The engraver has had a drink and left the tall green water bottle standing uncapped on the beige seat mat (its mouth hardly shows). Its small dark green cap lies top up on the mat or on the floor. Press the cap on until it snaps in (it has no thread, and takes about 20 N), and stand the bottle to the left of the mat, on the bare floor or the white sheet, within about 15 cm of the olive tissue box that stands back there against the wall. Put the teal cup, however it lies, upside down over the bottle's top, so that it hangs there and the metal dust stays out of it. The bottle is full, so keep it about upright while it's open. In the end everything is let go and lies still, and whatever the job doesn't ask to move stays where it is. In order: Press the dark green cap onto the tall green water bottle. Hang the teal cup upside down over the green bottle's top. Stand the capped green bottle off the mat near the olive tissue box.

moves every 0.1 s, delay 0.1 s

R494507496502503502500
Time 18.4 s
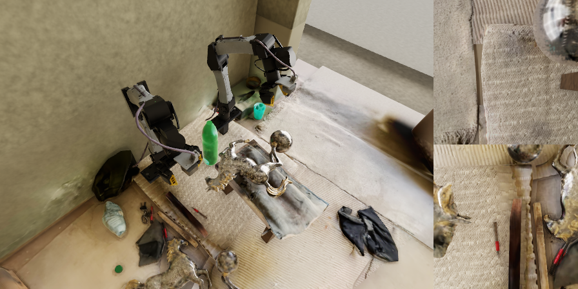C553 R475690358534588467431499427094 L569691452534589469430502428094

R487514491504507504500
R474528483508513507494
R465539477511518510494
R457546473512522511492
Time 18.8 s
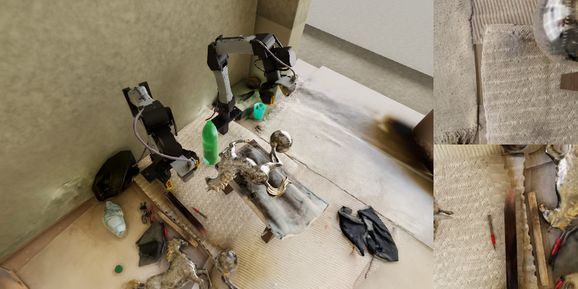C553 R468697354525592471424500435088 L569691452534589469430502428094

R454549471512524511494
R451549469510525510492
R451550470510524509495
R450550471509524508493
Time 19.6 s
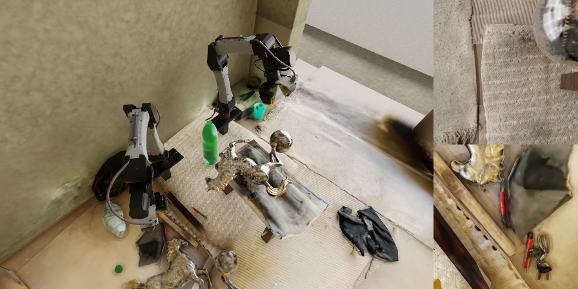C553 R438729335500599485403497478070 L569691452534589469430502428094

R450551477502521503495
R450552479500520503493
R451552479499520502495
R452553481498519502495
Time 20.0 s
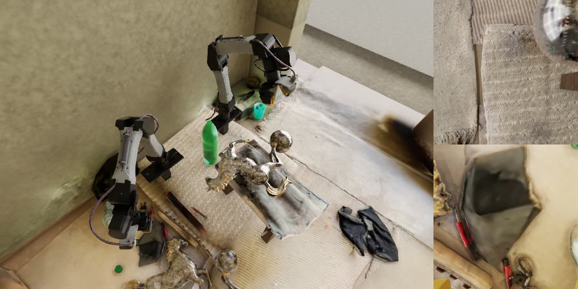C553 R421746325494599485400494500060 L569691452534589469430502428094

R453554480496518501500
R456557481495517500500
R458559482494516499500
R467559485494514498500
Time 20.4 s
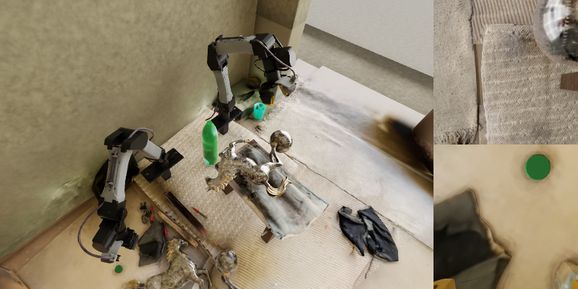C553 R405764316489597478402494519057 L569691452534589469430502428094

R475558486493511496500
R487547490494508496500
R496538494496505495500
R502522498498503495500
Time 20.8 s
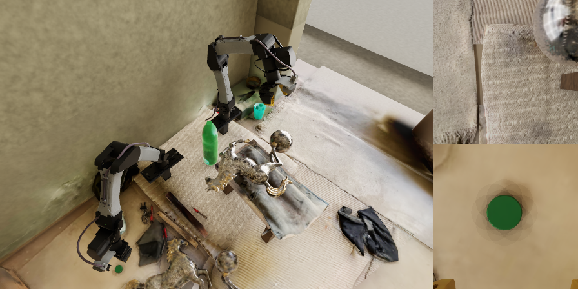C553 R395783310487594470405496531057 L569691452534589469430502428094

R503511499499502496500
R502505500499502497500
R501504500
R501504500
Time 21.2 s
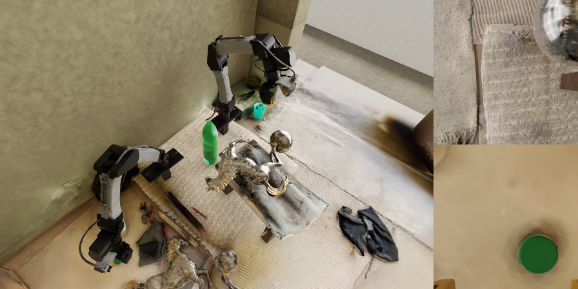C553 R395784310488594469405498531057 L569691452534589469430502428094

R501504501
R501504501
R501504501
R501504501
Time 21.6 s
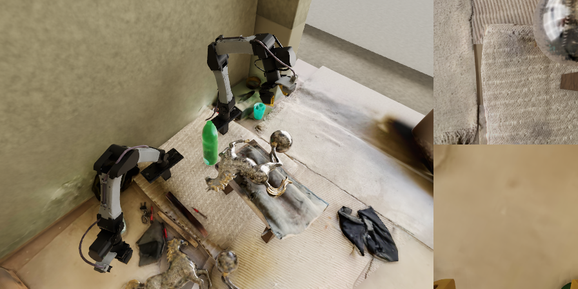C553 R395785310488594469405498532057 L569691452534589469430502428094

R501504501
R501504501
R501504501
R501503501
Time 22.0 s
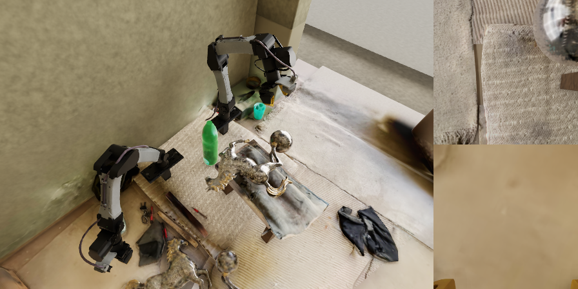C553 R395785310488594469405499532057 L569691452534589469430502428094

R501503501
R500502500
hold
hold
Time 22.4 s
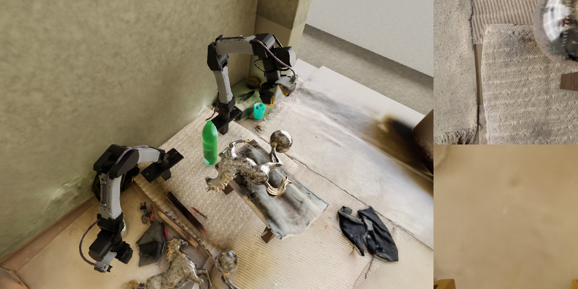C553 R396785310489595469406500533057 L569691452534589469430502428094

hold
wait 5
R496500509500502500500
R491500518500503500500
R488500529501505500500
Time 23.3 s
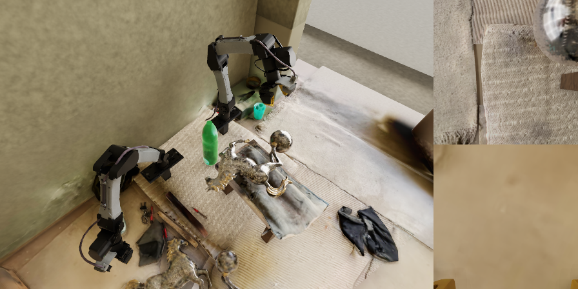C553 R395786311489595470406500534057 L569691452534589469430502428094

R488495528500506500500
R488487520497505502500
R489481512495504503500
R490481508495503503500
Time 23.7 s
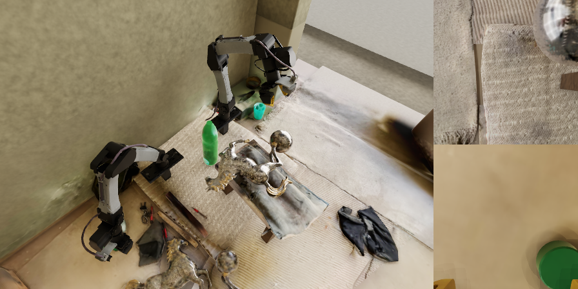C553 R392790322489596474408500540057 L569691452534589469430502428094

R493484504496502502500
R494485503497501502500
R495485502496501502500
R495484503496501502500
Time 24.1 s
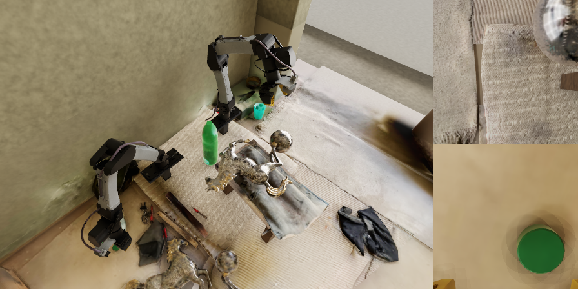C553 R390790326488596474410500543057 L569691452534589469430502428094

R494484503496501503500
R494484503496501503500
R494484503496501503500
R495485500496501502500
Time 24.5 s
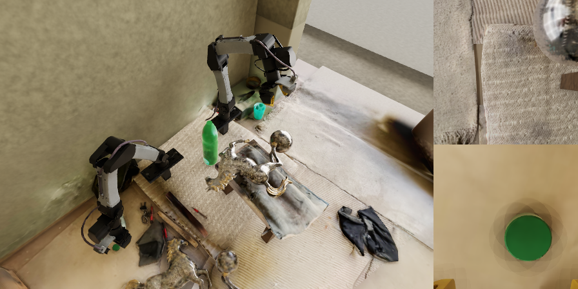C553 R389790329488596474411501545057 L569691452534589469430502428094

R496485497496500502500
R497485495496500503500
R498485495497499503500
R498485496497499502500
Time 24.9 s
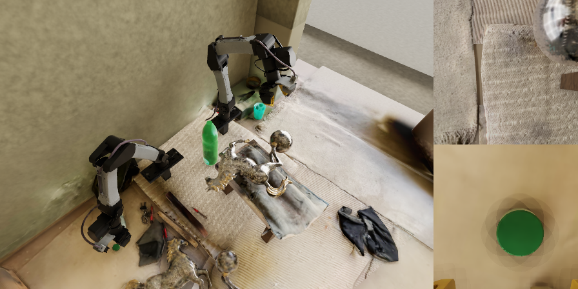C553 R389790329487596474411501546057 L569691452534589469430502428094

R497485496497500502500
R498485495497499502500
R498485495497499502500
R498485495497499502500
R498485495497499502500
R498485495497499502500
R498487496497499502500
R499493498
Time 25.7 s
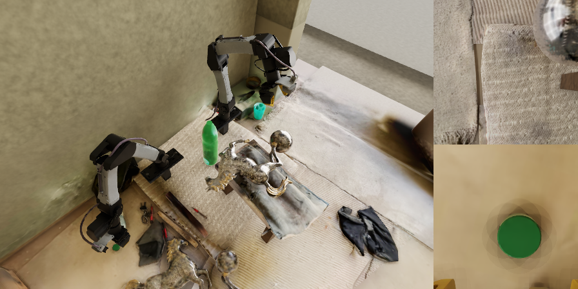C553 R388787328486595472411501546057 L569691452534589469430502428094

hold
R501501502
R501501502
R501501502
R501501502
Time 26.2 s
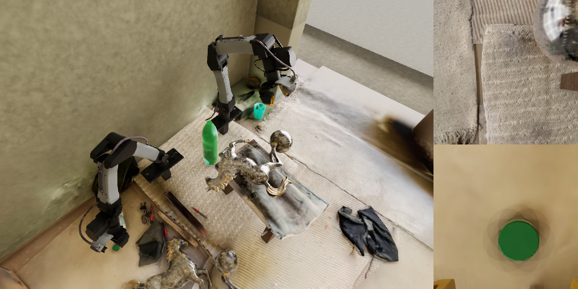C553 R388786328486595471411501546057 L569691452534589469430502428094

hold
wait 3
R498504498
R497509497
R494518495
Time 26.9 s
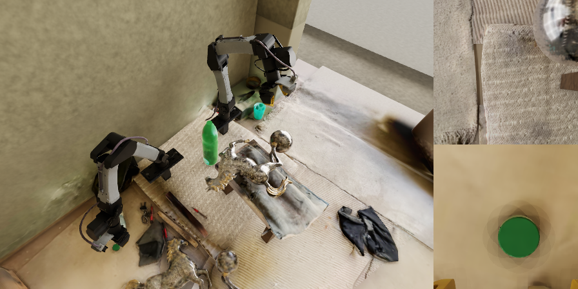C553 R388786328485594471411500545057 L569691452534589469430502428094

R494525496
R496526499503501499500
R497523497
R494518492
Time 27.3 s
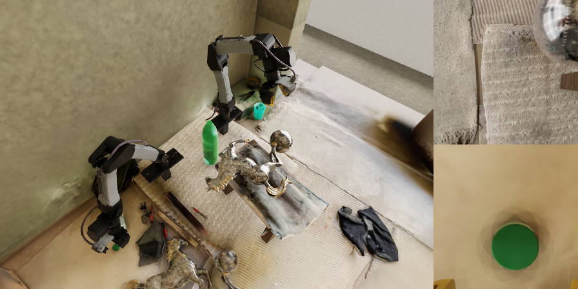C553 R387791328485595471411500545057 L569691452534589469430502428094

R494518491
R495519494
R496516495
R495515495
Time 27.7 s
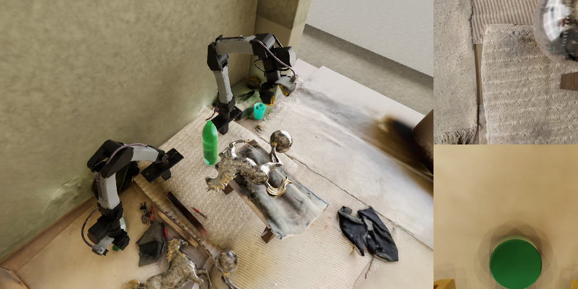C553 R386794327485594471411500545056 L569691452534589469430502428094

R495515494
R495517494
R496516496
R496513497
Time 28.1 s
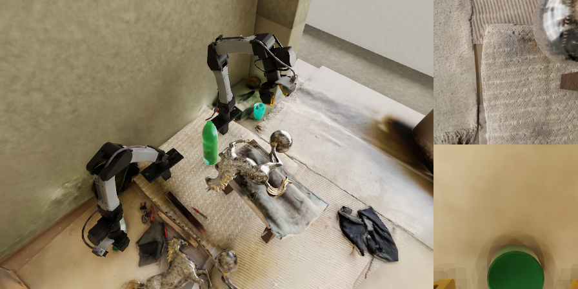C553 R386796326485594470411500545056 L569691452534589469430502428094

R497511497
R497511497
R497511498
R497510498
R497510498
R497510498
R497510498
R497510498
R498509499
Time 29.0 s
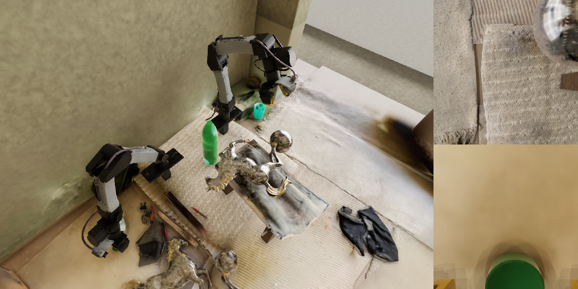C553 R385797325485594470411500545056 L569691452534589469430502428094

R500506501
R500504502
R500503501
R500503501
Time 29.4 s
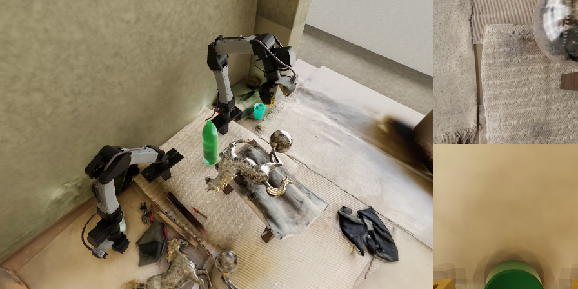C553 R385798325485594471411500545056 L569691452534589469430502428094

R500503501
R500503501
R500502501
R500502501
hold
R500502501
hold
R500502501
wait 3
R500501500500500500460
R500501500500500500460
R501500501500500499464
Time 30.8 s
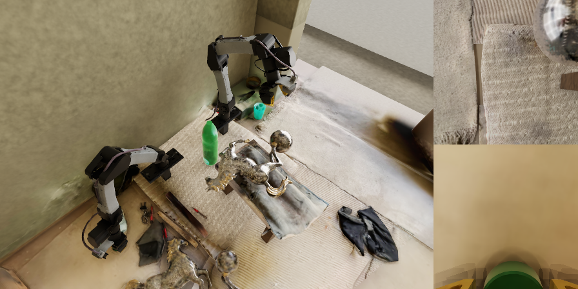C553 R385799325485594471411500545032 L569691452534589469430502428094

R500500500500500500472
R500500500500500500472
R500500500500500500472
R501489502503500502490
R501478503505500504490
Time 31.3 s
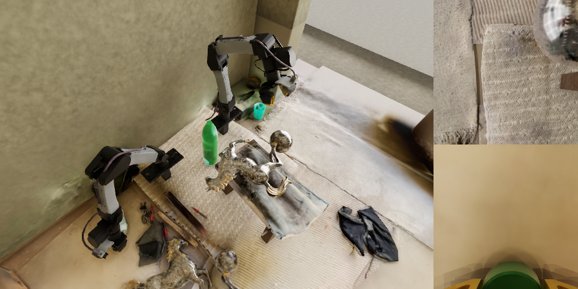C553 R385799325485595471411500545029 L569691452534589469430502428094

R510459511510499508490
R517440515513498512490
R528427516512495514490
R533427522512493514490
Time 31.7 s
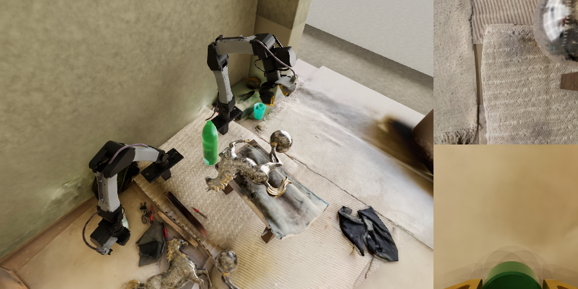C553 R391790332484598488409490541029 L569691452534589469430502428094

R538436531512491512490
R542443537513489511490
R544448540512487510490
R545450540510485509490
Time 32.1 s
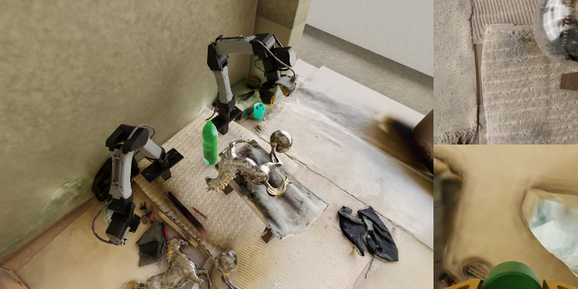C553 R406771342476597504406476524029 L569691452534589469430502428094

R545452542508483507490
R546454543507481506490
R546456544505478504490
R547458544504477502490
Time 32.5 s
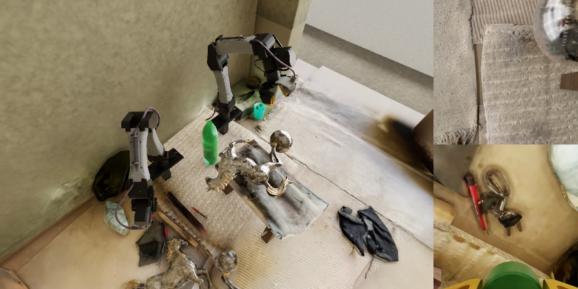C553 R423755356470595512405470497029 L569691452534589469430502428094

R546459546502475498490
R547461547501474495490
R548462548500471491490
R550463549500470488490
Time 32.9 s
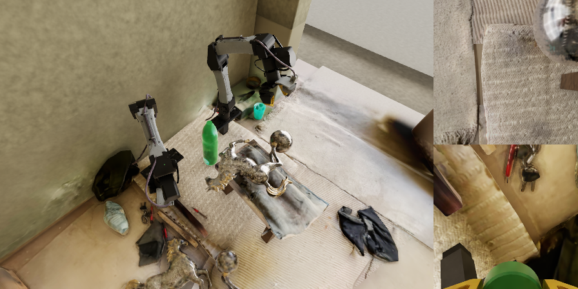C553 R439742372467594508411472464029 L569691452534589469430502428094

R550463549500467483490
R550462549500466480490
R545464551502465479490
R542465552504464479490
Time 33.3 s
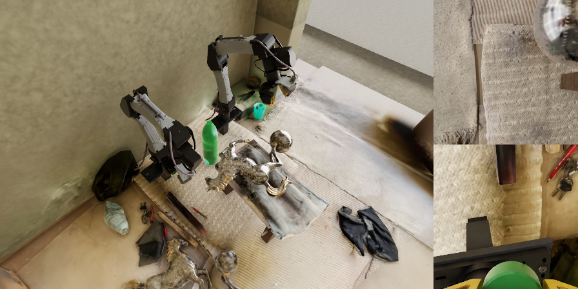C553 R456730387479598498431483430029 L569691452534589469430502428094

R537467554505463480490
R534467555506461480490
R531466557507460481490
R528465558507459482490
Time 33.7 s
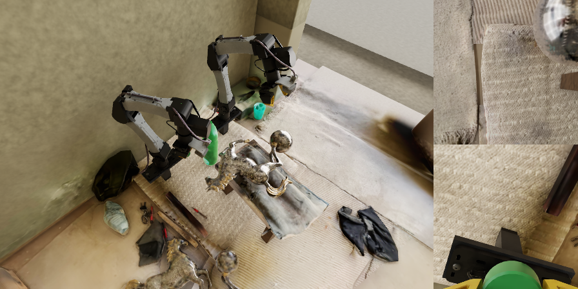C553 R472719406503600497471498404029 L569691452534589469430502428094

R527465561506459483490
R526465563505458484490
R527468563504462484490
R526470561502465484490
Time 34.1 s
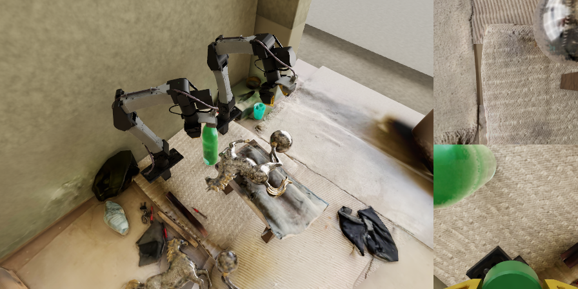C553 R481709424518598505512503401029 L569691452534589469430502428094

R518476548501474487490
R512481535500482490490
R505487517500490493490
R502491507500495495490
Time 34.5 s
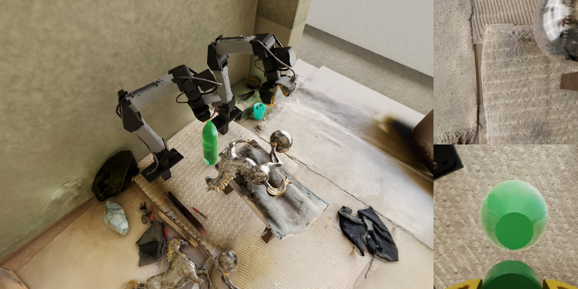C553 R488703440526596514539502408029 L569691452534589469430502428094

R499493501500498496490
R499493500500498496490
R499493500500498496490
R499493500500498496490
R499493500500498496490
R498493500500498496490
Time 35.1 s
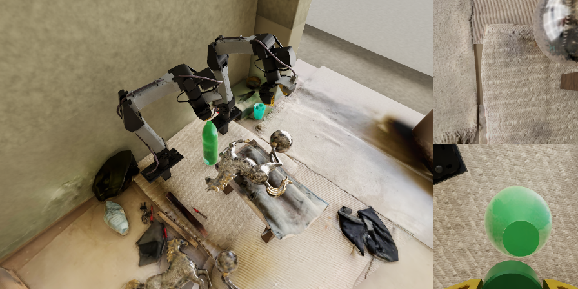C553 R488703441527595514541502409029 L569691452534589469430502428094

R498493500500499497490
R498493500500499497490
R498493500500499497490
R498494500
